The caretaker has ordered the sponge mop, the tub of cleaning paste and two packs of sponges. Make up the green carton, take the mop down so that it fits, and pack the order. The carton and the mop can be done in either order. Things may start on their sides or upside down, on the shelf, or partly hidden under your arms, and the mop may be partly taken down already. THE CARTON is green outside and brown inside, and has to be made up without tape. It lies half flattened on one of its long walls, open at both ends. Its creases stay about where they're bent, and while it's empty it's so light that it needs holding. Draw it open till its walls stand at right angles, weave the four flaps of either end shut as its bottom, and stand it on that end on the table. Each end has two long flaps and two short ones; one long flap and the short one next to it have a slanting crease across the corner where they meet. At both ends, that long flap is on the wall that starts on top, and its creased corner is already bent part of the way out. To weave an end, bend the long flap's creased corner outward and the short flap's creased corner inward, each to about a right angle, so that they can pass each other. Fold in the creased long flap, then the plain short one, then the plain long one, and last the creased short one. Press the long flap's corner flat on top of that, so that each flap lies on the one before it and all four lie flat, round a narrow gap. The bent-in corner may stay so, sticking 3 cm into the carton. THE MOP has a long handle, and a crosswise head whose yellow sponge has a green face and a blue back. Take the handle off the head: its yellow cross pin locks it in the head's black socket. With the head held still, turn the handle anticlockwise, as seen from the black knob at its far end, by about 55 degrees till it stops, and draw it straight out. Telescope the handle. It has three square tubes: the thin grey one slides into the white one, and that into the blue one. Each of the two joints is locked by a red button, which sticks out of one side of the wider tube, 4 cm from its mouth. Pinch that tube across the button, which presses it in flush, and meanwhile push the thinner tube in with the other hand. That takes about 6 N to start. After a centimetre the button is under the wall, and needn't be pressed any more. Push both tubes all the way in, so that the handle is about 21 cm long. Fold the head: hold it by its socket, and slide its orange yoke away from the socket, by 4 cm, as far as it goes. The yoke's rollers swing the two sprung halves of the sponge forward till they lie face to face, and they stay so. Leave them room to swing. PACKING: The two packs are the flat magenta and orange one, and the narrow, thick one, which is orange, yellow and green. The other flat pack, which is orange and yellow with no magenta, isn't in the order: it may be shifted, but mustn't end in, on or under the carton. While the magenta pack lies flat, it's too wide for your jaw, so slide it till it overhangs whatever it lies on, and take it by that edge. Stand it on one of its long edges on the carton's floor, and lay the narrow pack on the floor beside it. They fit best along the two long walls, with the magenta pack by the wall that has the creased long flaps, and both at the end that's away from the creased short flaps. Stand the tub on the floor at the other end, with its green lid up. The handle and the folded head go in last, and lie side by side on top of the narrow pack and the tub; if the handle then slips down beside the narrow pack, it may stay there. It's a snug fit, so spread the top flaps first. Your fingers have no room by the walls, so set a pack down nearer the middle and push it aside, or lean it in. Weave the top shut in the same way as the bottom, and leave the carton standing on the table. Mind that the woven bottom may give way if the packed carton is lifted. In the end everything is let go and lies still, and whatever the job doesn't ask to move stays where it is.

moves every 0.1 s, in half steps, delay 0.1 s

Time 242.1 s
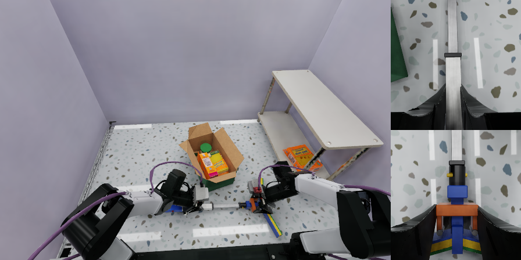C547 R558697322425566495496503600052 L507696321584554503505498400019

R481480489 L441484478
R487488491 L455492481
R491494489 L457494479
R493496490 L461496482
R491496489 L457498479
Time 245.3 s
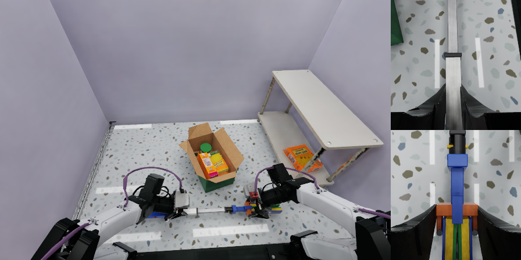C547 R551694316424564494493501600052 L492693314585552503505498400019

R505504508536502498490 L502504502448500501490
R503502510538502498490 L500500502448498501490
R501504508536502498490 L498500500448498501490
R501504508534502500490 L496500500446500501490
R502504506534502500490 L496500500446500501490
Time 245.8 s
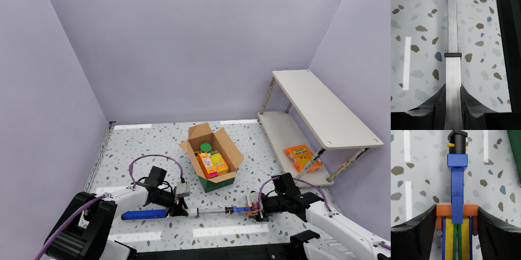C547 R552694316424563512495476597052 L492694314586549486504466406019

R502504506532500500490 L496498500444500501490
R500502504534500502490 L496498498444500501490
R502504504522500499490 L494498496458500501490
R500502504512500501490 L494496496474500502490
R494490504506494506490 L498488496488502499490
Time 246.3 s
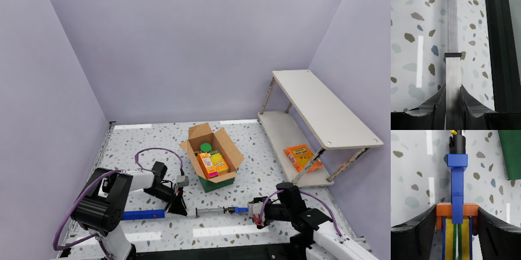C547 R555696317427563526498459591052 L490696314586544474506441419019

R492484503503490510490 L498486500494504496490
R490482501503488510490 L502486504
R484480499505486512490 L505488508
R474476496505484514490 L510490505
R470472500507484516490 L512490505
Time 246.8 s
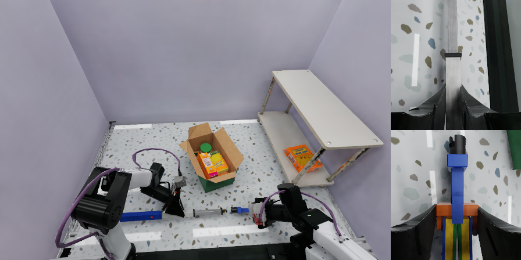C547 R558698317430566527498461592052 L488695313586544474506440420019

R470470500507484516490 L514490507
R470470502507484516490 L513490509
R470472502507486516490 L514492507
R474474504507488514490 L510492501
R480476507505492512490 L508494495
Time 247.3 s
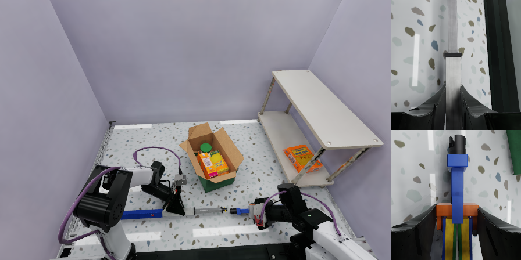C547 R556697317427564524496460592052 L489695315586544473506440420019

R484480505505494510490 L506494494
R490484505504498506490 L506494496
R496488506 L506494498
R500490506 L504496500
R500494504 L504496500
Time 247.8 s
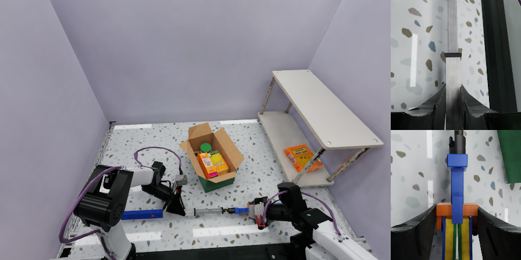C547 R554695317423560523495458591052 L489695314586543472504439421019

hold
hold
hold
hold
hold
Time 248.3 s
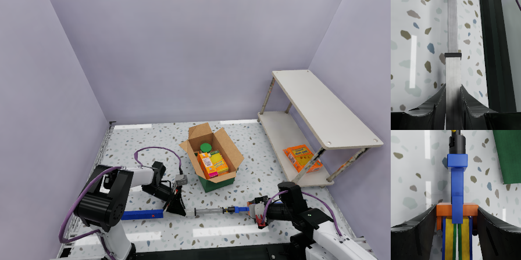C547 R554694317423559524495457590052 L490694314586542472504439421019

hold
R504502500
R504502500
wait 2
R508502499 L478502501
R514502499 L456502499
R528504502486498499490 L462502498516500503490
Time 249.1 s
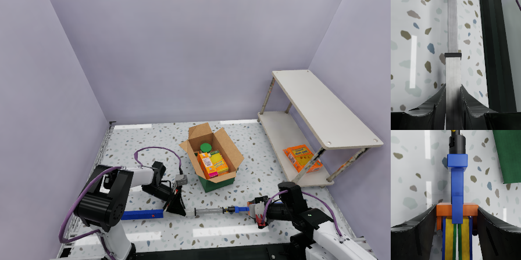C547 R554694318423559525496458590052 L489694314587542472504439421019

R538506500474494498490 L476504499530500504490
R540508495462488502490 L497506492542502507490
R537512482456482503490 L502508492552502509490
R532510472455480507490 L506512500553500511490
R526504468457480509490 L505520512553496513490
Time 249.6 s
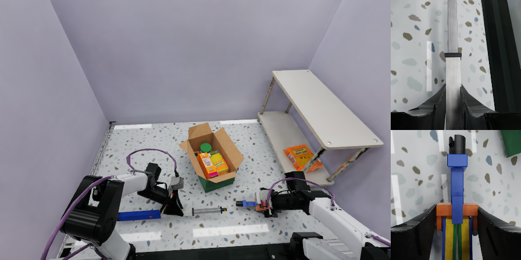C547 R566696323427567514499478598052 L488692313588544481502457410019

R512500463469482510490 L499522516541494513490
R508496460469484512490 L497522522539492512490
R505496456469488512490 L496520526537492512490
R508498460465490512490 L497522522535492512490
R506498462469494510490 L497518520531492512490
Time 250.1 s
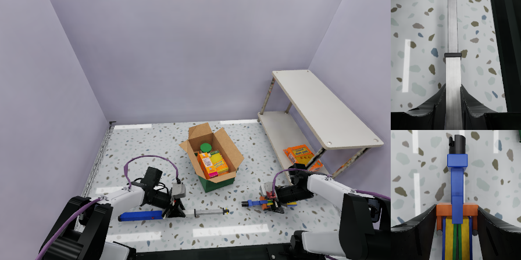C547 R570697324427568502494490599052 L490692312587548490503474404019

R504504460475496508490 L497518522531492510490
R501508458479498509490 L497516524533490510490
R499514458482498507490 L497516524535492510490
R499518458482498507490 L498514526537490510490
R497514458482498507490 L496512530533490510490
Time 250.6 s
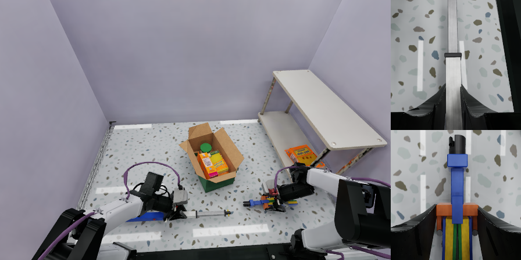C547 R572698324425567497492495600052 L491693312587550496503487401019

R495510460484498507490 L494512530527490510490
R493506459484498505490 L490510531522490507490
R492504461486498505490 L490510529518490507490
R490504461486498505490 L488510525516492507490
R490504461486498505490 L489512523516492507490
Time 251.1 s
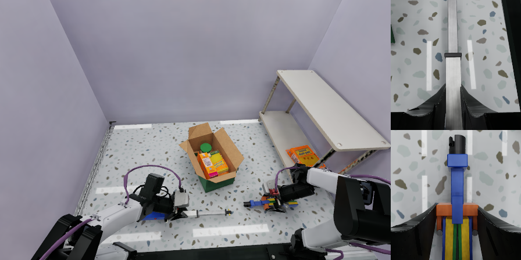C547 R573699324425566497492496600052 L492693312586551500504493400019

R490504461486498505490 L491510521514492507490
R492504461486498505490 L493506518512494505490
R494502470488498505490 L497500516508496502490
R495500482492500503490 L499498510
R497500492
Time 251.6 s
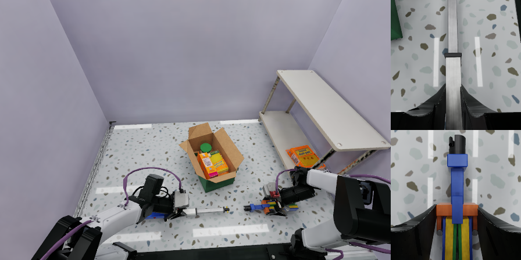C547 R572699320424565493491501600052 L491695315585553505507498400019

R498500496
hold
hold
hold
R500498502500500500523
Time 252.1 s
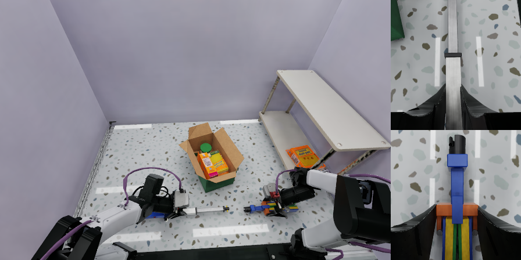C547 R572699319424564492491502600052 L491694315585553506508499400019

R500498502500500500523
R500500502500500500522
hold
R500500504
R500500506
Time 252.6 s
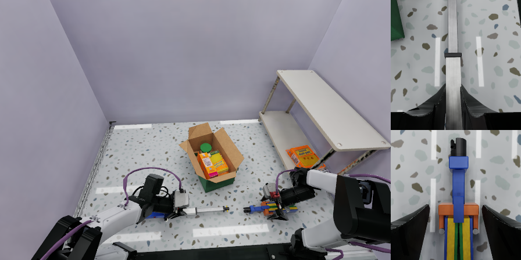C547 R572699319424564491491503600074 L491695315584553506508499400019

R500500506
R500500504
R500500504
R500500506
R500500504
R500500504
R500500504
R500500504
R502500504
R502500506
R502500504
R500500504
R500500504
R500500504
R502466504
R502432504
R470434500500500508493
R438450490497500516493
R409480474488500525495
